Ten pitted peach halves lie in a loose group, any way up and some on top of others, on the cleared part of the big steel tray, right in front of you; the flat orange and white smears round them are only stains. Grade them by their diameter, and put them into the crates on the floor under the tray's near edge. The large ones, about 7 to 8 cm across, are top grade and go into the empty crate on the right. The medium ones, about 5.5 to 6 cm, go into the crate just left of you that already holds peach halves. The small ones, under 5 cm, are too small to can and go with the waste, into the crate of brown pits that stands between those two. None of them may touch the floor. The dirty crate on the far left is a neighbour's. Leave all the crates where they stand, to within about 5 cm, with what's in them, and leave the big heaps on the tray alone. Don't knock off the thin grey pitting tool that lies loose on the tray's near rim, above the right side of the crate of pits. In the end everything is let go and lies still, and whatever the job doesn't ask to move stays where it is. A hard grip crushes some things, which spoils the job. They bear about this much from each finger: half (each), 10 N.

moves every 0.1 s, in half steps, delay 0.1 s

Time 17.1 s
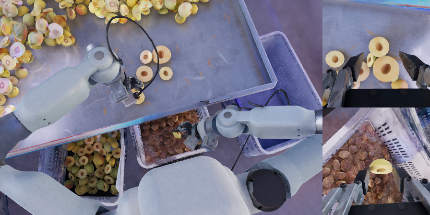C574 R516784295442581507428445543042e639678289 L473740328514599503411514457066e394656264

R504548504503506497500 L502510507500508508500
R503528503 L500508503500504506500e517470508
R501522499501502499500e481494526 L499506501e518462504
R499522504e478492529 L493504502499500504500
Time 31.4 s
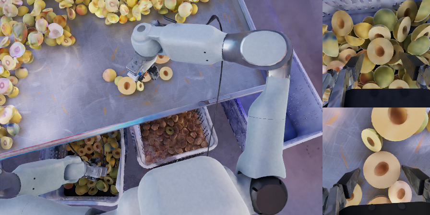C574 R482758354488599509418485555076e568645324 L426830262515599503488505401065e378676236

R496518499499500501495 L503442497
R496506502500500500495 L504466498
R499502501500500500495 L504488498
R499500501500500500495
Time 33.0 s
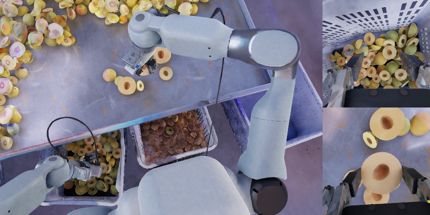C574 R482742353488599509418485555068e570640322 L432799264528596511485516402065e378659205

hold
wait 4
R518498498500500497500 L504490501
R535496495500502494500 L509478503
R555492494500504489500 L511466505499502501500
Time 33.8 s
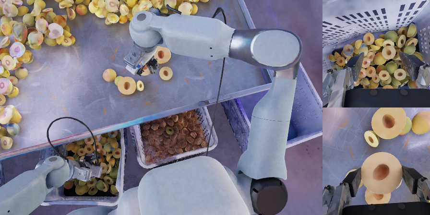C574 R485742353490599508418487556068e572640321 L433797264527596511485515402065e379656205

R568490493500504486500 L514460505
R572490494500504486500 L517456508
R572490494500504486500 L517456505500502503500
R571492493500504486500e512460476 L517456505
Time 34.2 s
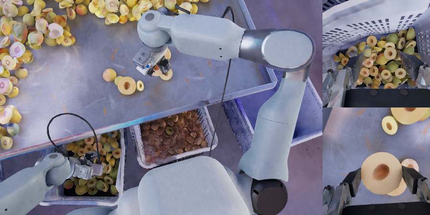C574 R499740351500600508419496558068e577636319 L435789265526596510484514402065e381649207

R572490491500504486500e509456473 L519456507499504501500
R575490494500504483500 L516456507
R572490491498504484500 L516454512500504503500
R573492493498504487500 L517452514
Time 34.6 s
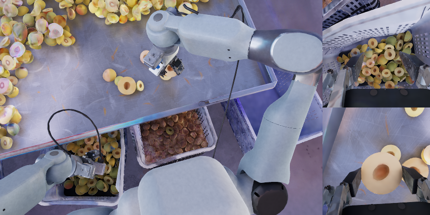C574 R514738350511599507421505561068e580629314 L439780265525596507482512402065e383642207

R573490493498504487500e509462470 L519452515
R573492490500504486500e501456467 L517452514503504503500
R575488494501504484500 L517452514
R573492490498504487500 L517452514500504503500
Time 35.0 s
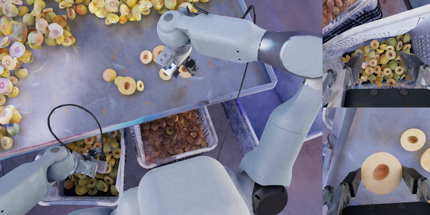C574 R528736348520598505424512564068e583624309 L442771266524597507481511403065e386636206

R573492490498506490500 L517454514
R573492487497508494500e518466464 L517452517503504503500
R570492487497508497500e516462460 L517452514
R576492490500510497500 L516454515502504504500
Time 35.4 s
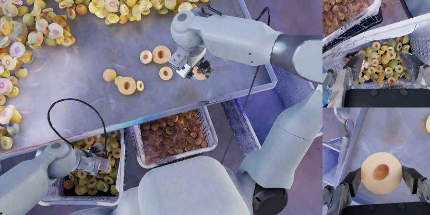C574 R542735346525597503428517567068e589620304 L446762268523597505480510403065e389632205

R573494484497512500500 L516454518
R572496483497512503500 L518454522e503496494
R570496481499512504500e540480455 L516456524e503498497
R570496478497512506500e541478448 L519456526
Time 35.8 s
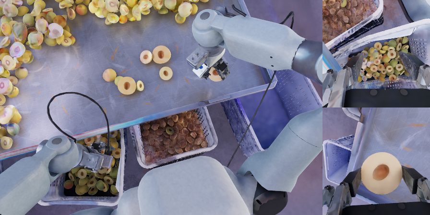C574 R556734342522597499434516573068e599618297 L449754270522597504479509403065e391629204

R573494478499514507500 L516458529501500501500
R570498478497518511500 L515462536
R567498479498518514500 L514464541501500501500
R569498477499518516500e562504438 L514468544500498500500
